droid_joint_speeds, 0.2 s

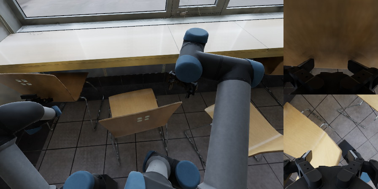R joints -205 -115 98 -73 -90 18, 326 -252 105, 0 1 -100, -69 -73 -1, 85. L joints -145 -46 99 -197 -121 20, 623 690 -196, 87 -2 -50, -3 -100 0, 85. Camera -90 -42 600, 65 -4 -76, -8 -100 -2

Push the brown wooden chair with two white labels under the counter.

[0.00, 0.00, 0.00, 0.00, 0.00, 0.00, 0.00, -0.14, 0.06, -0.12, -0.01, 0.13, -0.12, 0.00]
